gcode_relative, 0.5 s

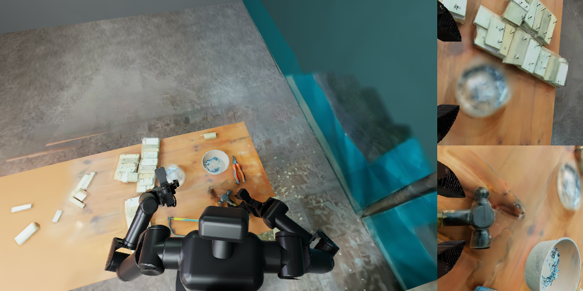R 372 -72 48, 42 54 -73, 79 -61 1, 59. L 402 309 179, 55 24 -80, 40 -92 0, 85. Camera -129 28 1473, 53 0 -85, 3 -100 2

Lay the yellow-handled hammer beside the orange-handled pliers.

T1 G91 G1 X2.8 Y4.9 Z-20.9 A0.0 B0.0 C0.0 S58.3
T2 G91 G1 X0.0 Y0.0 Z0.0 A0.0 B0.0 C0.0 S85.2
